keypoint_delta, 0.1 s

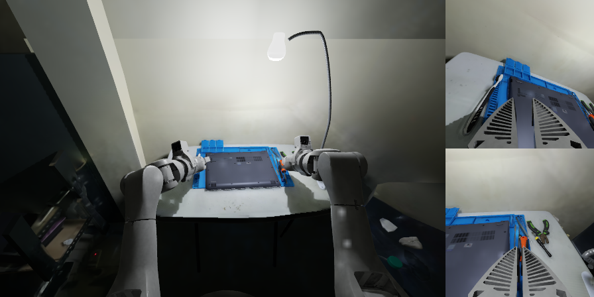R 292 526 630, 3 62 78, 100 0 -5, 7. L -82 524 627, 25 53 81, 90 -43 0, 33. Base. Camera 624, 0 59 81, 100 0 0

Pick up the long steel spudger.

R500503513495503497504503496 L500500500504498500496502500
